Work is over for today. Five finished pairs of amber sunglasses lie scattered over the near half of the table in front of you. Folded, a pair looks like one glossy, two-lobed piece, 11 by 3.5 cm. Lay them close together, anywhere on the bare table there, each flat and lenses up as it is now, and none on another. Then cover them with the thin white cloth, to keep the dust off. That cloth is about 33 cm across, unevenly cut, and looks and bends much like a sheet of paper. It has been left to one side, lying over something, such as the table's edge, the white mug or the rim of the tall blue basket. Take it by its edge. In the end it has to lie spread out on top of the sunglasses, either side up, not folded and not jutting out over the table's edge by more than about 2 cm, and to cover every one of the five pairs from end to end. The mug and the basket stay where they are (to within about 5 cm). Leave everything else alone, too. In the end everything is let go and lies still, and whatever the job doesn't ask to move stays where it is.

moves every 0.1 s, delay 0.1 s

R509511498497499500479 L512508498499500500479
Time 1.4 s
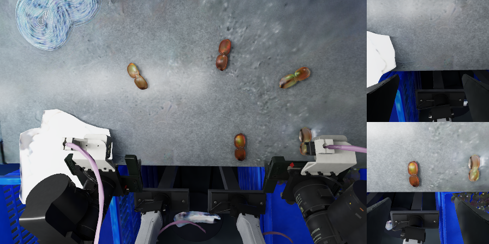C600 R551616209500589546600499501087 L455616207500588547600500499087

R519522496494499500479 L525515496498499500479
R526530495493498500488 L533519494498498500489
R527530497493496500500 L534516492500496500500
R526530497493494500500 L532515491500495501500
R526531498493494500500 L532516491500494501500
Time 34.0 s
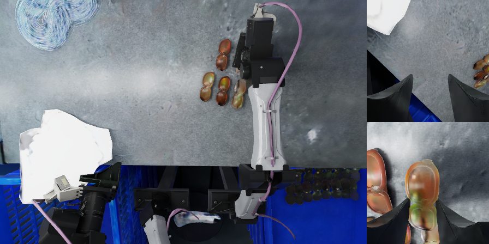C600 R538682274509593536598498482034 L436646188487579560541449576048

R499486506504500501490 L474477481511493498500
R500486506504500500490 L472473482512493499500
R500488505504500500490 L469472482512493500500
R501490503 L469473481511492501500
R501492501 L468473481511492502500
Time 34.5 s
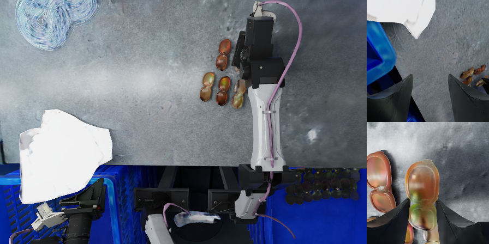C600 R538680276508592539598499482034 L424643176482576563518440578048

R501496499 L468473480511492502500
L467473480510491502500
R501504498 L467474480510491502500
R501505498 L466474479509490502500
R501505497 L466474478509489501500
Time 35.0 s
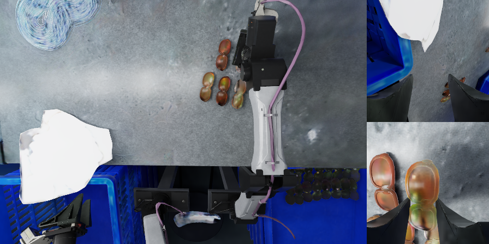C600 R538677277508591541598499482034 L411639165475572565498433574048

R501505497 L465475478509488501500
R500505497 L465477478509488501500
R501504498 L469490481508489501500
R500503498 L472502485508489500500
R501503498 L481513493506493501500
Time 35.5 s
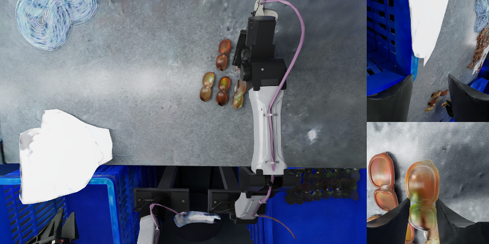C600 R538678276508591541598499482034 L398637155465568564482428567048

R500503498 L493519500506496499500
R500501500 L500520504505498498500
L500510503504499500500
L500507504504500500500
L500507504503501501500
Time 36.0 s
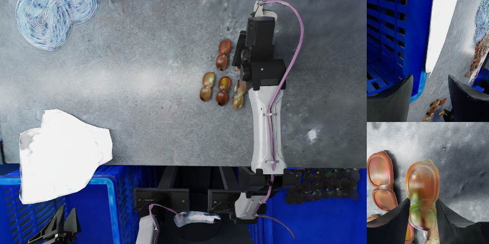C600 R538678276508591540598499482034 L394645153462567564478427564048

L501507504503501501500
L501506503503500501500
L500505503503500501500
L500504503503500501500
L500503503503501501500
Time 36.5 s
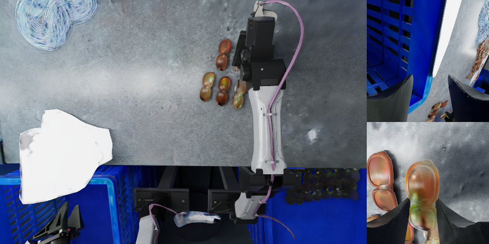C600 R538678276508591540598499482034 L394650153462567563478427564048

L500504504503501501500
L500501503503501501500
L501499504503501501500
L500497503503501501500
L500496503503501501500
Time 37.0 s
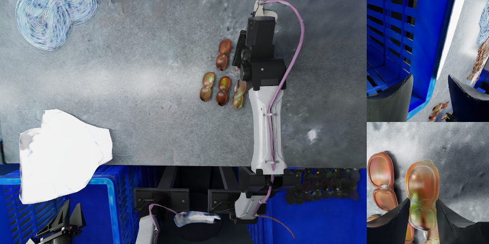C600 R538678276508591540598499482034 L394652153462567563478427564048

L500495503503501501500
L500495503503501501500
R500502499 L500496503503501501500
R500502499 L500497502
R500502499 L500498501
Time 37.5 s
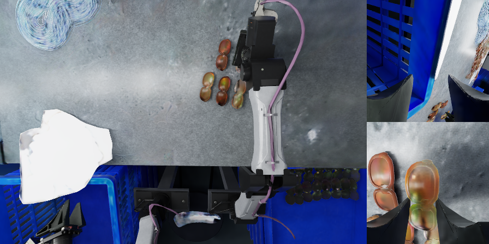C600 R538678276508591541598499482034 L394651154462566565478425563048

R500502499
R500502499
R500502499
R500502499
R500502499 L495504507499503500500
R500502499 L491508515499507499500
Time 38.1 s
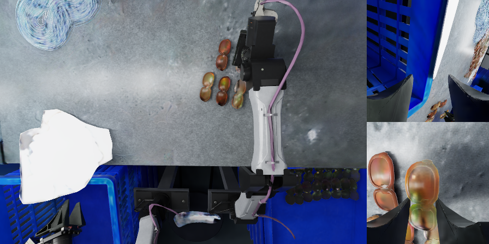C600 R538678276508591541598499482034 L394651154462565566479424562048

R499510500 L488511520499509498500
R497519501 L485509521499510498500
R496524500 L482504517498508501500
R495527497497500500490 L482501514498507503500
R494524496497500500490 L485499509498505503500
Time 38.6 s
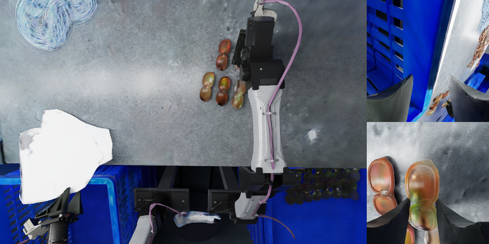C600 R538680278508590543598500482034 L392658163475566571482425563048

R494522496496500500490 L487498506498503503500
R494520495496500500490 L489496502498502504500
R495518496496500500490 L491495500498501504500
R496518496496500500490 L491494499498501505500
R496518496496500500490 L491494500498501505500
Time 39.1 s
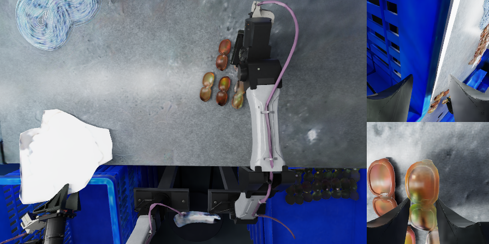C600 R537682278508590543598500483034 L390659165479566572483425564048

R496517496497500500490 L491494499498501504500
R496516496497500500490 L491494499498501504500
R497514496497501500490 L494496499498500503500
R498511497 L498500500
R500506498499501500515 L499501499499500501460
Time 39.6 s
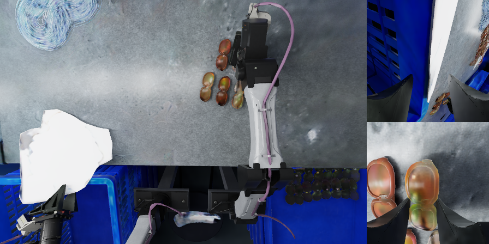C600 R536685277508591541599499483034 L388657165477566572486425565048

R501502499499501500515 L499500499499500501460
R501499500500500500513 L499500499499500500471
R501498501 L500500499499500500492
R501498501 L500501499499499500493
R501498501 L500501499499499500493
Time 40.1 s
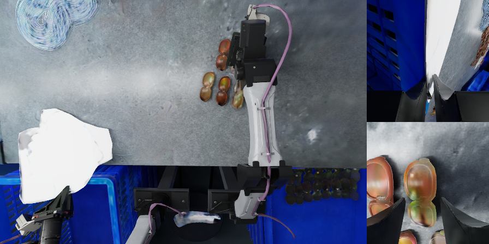C600 R536687276508592539598499482048 L388657165477566571486425565008

R501498501 L500501499499499500493
R501484500 L501487497500499500493
R501470500 L502474495
R501456503 L502461496506500501493
R502449507505500500500 L501453499513500505493
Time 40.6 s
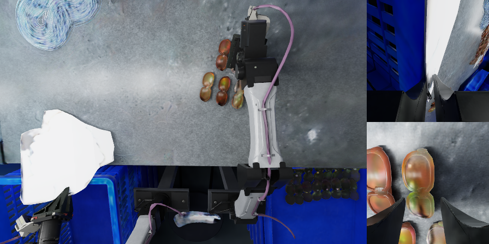C600 R536683274508593536598498482048 L389654164479568571483426566008

R506453499505501500518 L503451501521500506493
R510457493504502500518 L506449505526501506493
R517461481503503500511 L511448510529503507493
R521454476505504500500 L514446514530504507493
R526451472507506500500 L522450519528506507493
